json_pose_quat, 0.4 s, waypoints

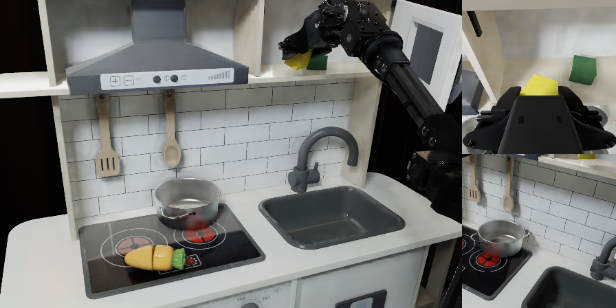R 382 -64 304, 90 -11 -42, -12 -99 1, 37. Camera -201 334 410, 83 -40 -38, -42 -91 3
{"arm": {"position": [0.382, -0.064, 0.304], "rotation": [0.035, 0.842, -0.050, 0.535], "gripper": 0.037}}

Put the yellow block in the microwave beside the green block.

{"arm": {"position": [0.423, -0.077, 0.302], "rotation": [0.045, 0.839, -0.056, 0.539], "gripper": 0.000}}
